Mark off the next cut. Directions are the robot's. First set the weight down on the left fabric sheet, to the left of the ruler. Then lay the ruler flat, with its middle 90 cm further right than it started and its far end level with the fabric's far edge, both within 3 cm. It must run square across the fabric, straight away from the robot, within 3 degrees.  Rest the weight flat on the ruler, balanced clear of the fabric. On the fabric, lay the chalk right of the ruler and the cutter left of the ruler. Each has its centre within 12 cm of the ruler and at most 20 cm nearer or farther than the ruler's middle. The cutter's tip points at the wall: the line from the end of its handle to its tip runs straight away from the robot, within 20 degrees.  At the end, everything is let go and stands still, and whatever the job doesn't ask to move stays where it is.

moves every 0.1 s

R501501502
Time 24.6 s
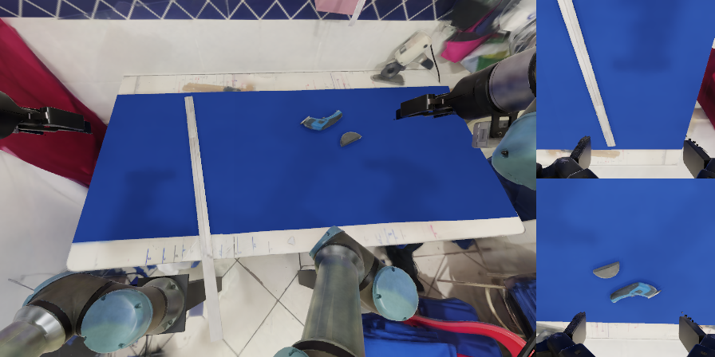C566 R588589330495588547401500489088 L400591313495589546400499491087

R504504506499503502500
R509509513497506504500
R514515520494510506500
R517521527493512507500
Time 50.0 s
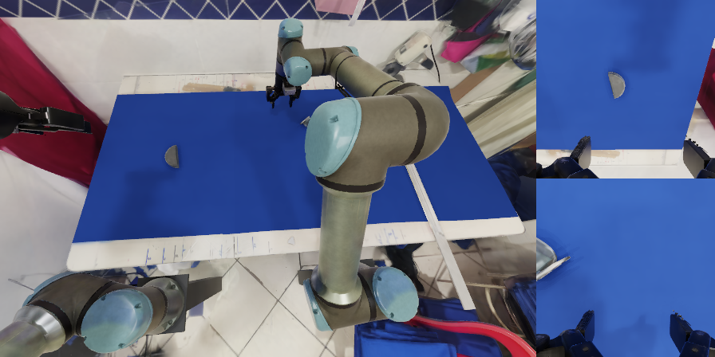C566 R519672411500600499402500482074 L400591313495589546400499491087

R363512473500497500500
R378510475
R387511464
R378513450500499500500
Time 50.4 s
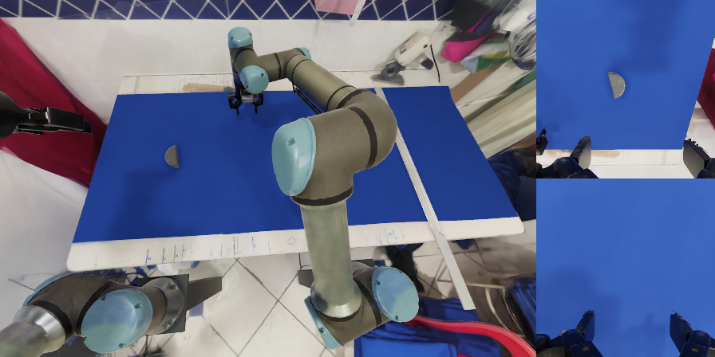C566 R474675400500600499402500479074 L400591313495589546400499491087

R393511455
R407512449500498500500
R404512439
R415510445
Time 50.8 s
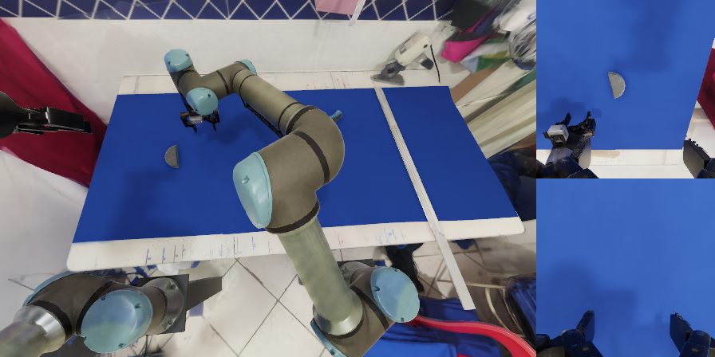C566 R435680379500600499403500477074 L400591313495589546400499491087

R431510447500498500500
R435510445
R422512431
R445509447499499500500
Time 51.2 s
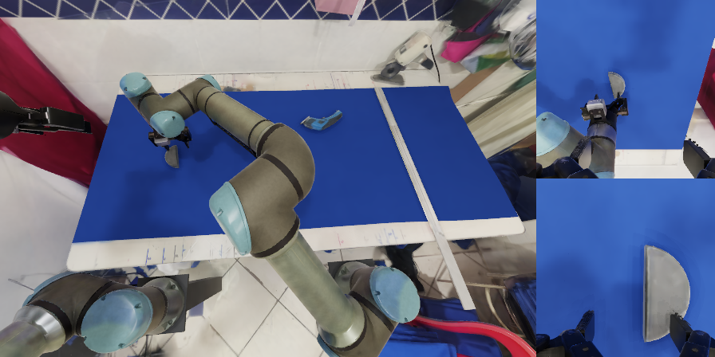C566 R411683358500600500403500475074 L400591313495589546400499491087

R468506467
R487503486
R497502496
hold
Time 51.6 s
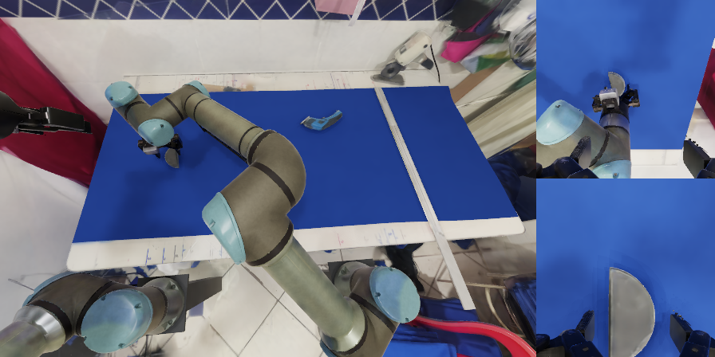C566 R406684352500600499403500475074 L400591313495589546400499491087

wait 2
R500507500
R500513500
R500515500500501500500
R500511500
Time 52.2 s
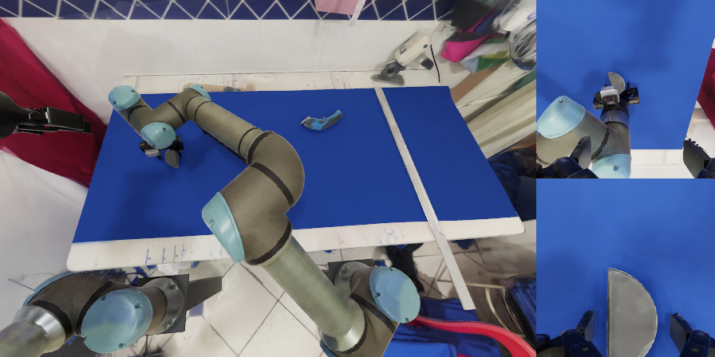C566 R406687352500600499403500475074 L400591313495589546400499491087

R500508500
R500505500500500500460
R500503499500500500460
R500502499500500500460
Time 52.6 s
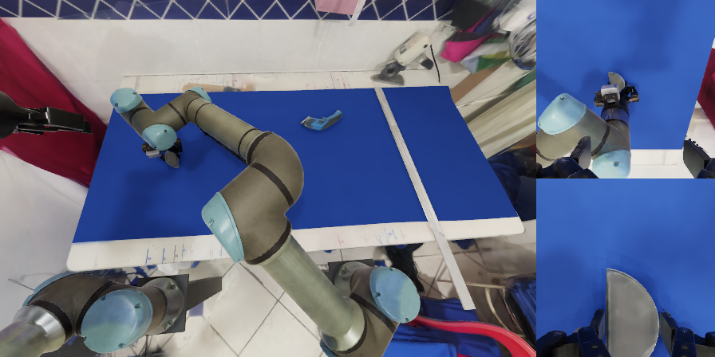C566 R406689352500600499403500475053 L400591313495589546400499491087

R500501500500500499460
R500500500500500499460
R500500500500500500460
R500491500500500500460
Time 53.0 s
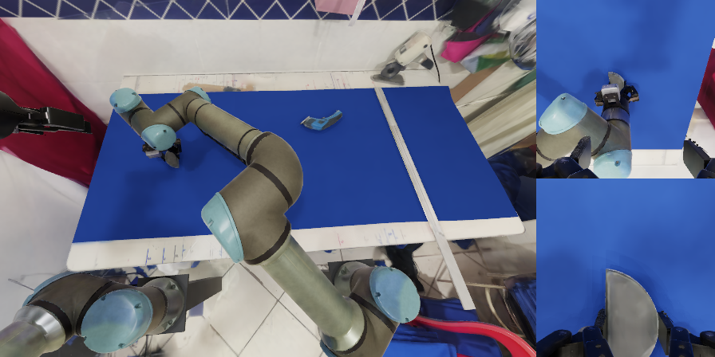C566 R406689352500600499403500475050 L400591313495589546400499491087

R500480500
R506463506
R511451512
R516445518
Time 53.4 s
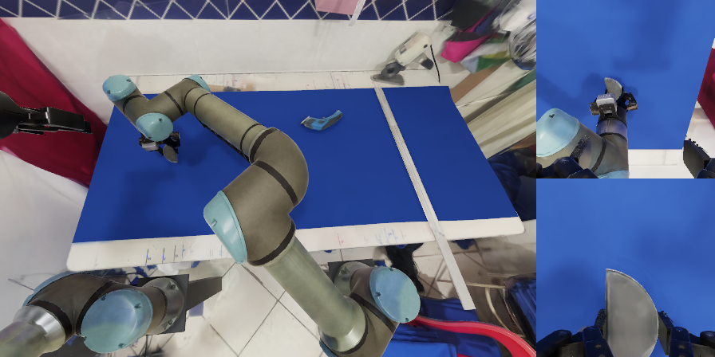C566 R408677354501600499403501475050 L400591313495589546400499491087

R516445519
R516446518
R516446517
R510464511
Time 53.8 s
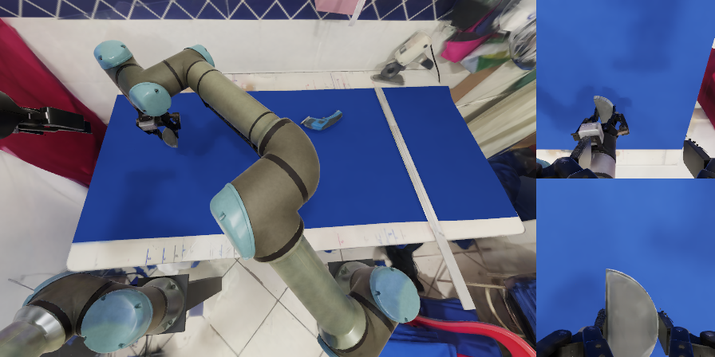C566 R414659360501600499403501475050 L400591313495589546400499491087

R504482506
R500496502
R500497501
R501498501
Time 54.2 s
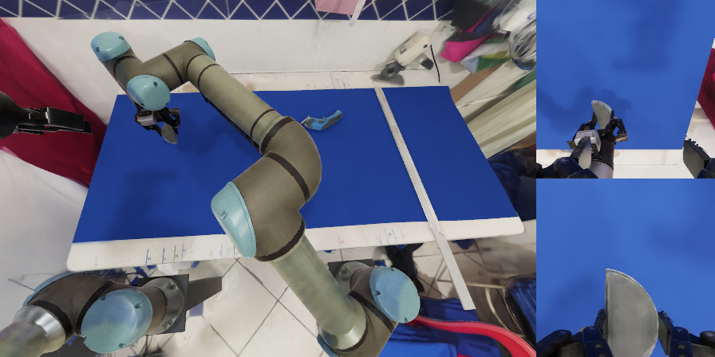C566 R414657361501600499403500475050 L400591313495589546400499491087

hold
hold
R500498501
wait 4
R505501504
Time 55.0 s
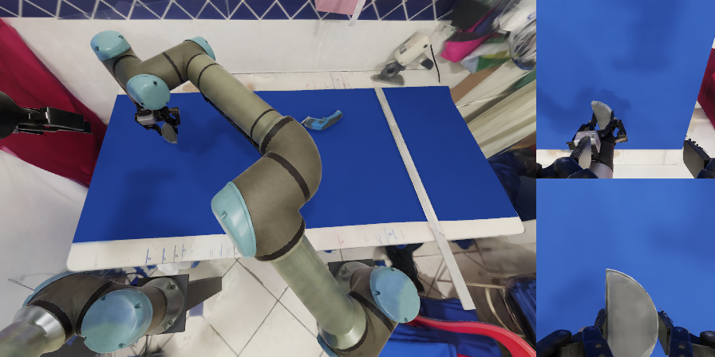C566 R414657361501600499403500475050 L400591313495589546400499491087

R518502517
R538503536
R561503555500501501490
R584505568500502500490
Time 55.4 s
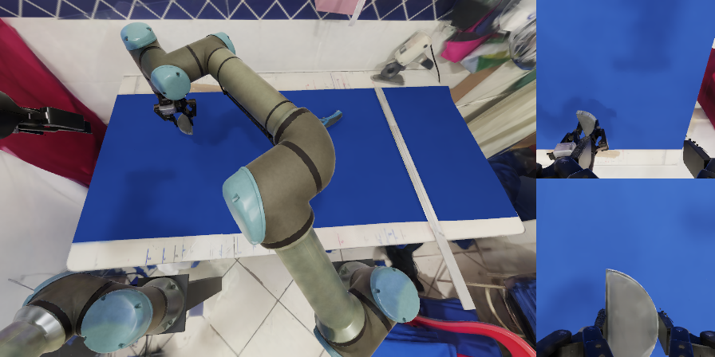C566 R430658375501600499403500476050 L400591313495589546400499491087

R606507576
R626509578500502500490
R587506550
R598506545500502501490
